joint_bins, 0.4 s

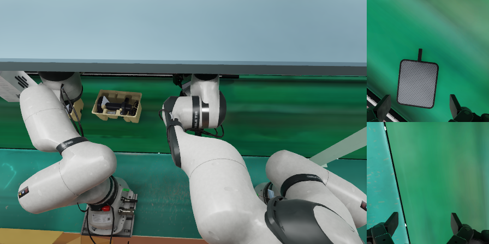R joints -33 -50 84 -150 62 121 -77, 280 -40 141, 0 0 -100, 99 -17 0, 82. L joints -148 -78 103 -99 76 108 77, 578 27 65, -4 -9 -100, -64 77 -5, 89. Camera -106 -1 931, 46 4 -89, 4 -100 -3

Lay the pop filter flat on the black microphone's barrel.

128 128 128 128 128 128 128 234 116 131 130 136 131 121 138 254
